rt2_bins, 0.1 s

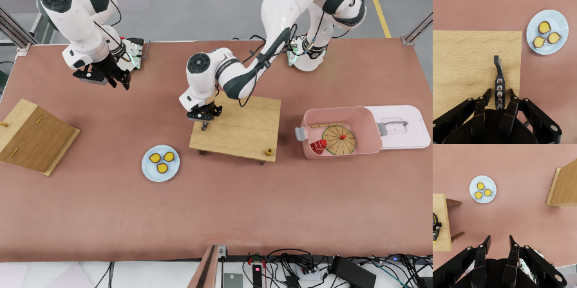R 366 -353 338, 0 0 -100, -18 -98 0, 49. L 424 -27 180, 0 0 -100, -18 -98 0, 50. Camera 869 35 1046, -34 -2 -94, 0 100 -2

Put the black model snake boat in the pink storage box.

0 128 128 128 128 128 128 116 128 128 128 128 128 128 124
